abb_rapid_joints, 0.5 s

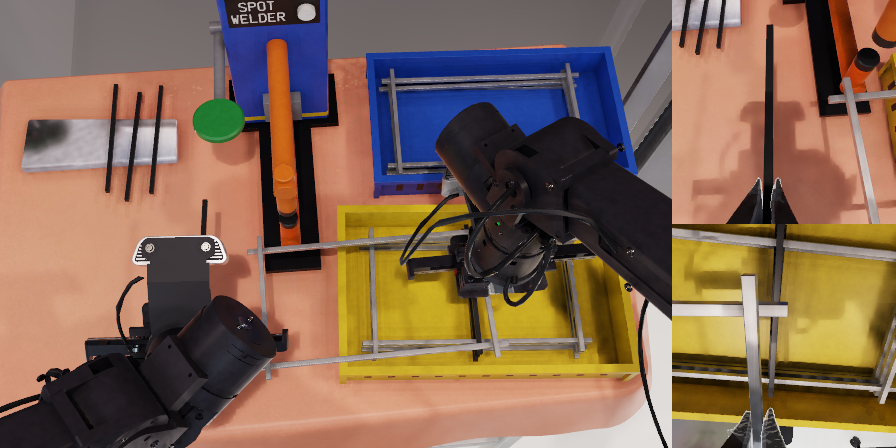R joints 27 92 69 -63 0 25, 260 -175 119, 0 0 -100, 2 -100 0, 5. L joints -56 76 47 -29 -36 -43, 254 103 138, 68 -2 -73, -5 -100 -2, 5. Camera 1 -3 868, 41 -4 -91, -8 -100 1
T_ROB_R: MoveAbsJ [27.2,92.3,68.9,-63.3,0.0,25.0], vmax, fine, tool0;
T_ROB_R: g_MoveTo 4.8;
T_ROB_L: MoveAbsJ [-55.8,76.4,46.6,-29.1,-35.9,-42.8], vmax, fine, tool0;
T_ROB_L: g_MoveTo 4.9;

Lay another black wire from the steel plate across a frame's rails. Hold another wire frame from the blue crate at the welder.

T_ROB_R: MoveAbsJ [38.6,103.4,81.6,-64.9,-0.1,37.9], vmax, fine, tool0;
T_ROB_R: g_MoveTo 0.0;
T_ROB_L: MoveAbsJ [-66.7,83.9,50.7,-32.2,-42.7,-57.1], vmax, fine, tool0;
T_ROB_L: g_MoveTo 0.0;
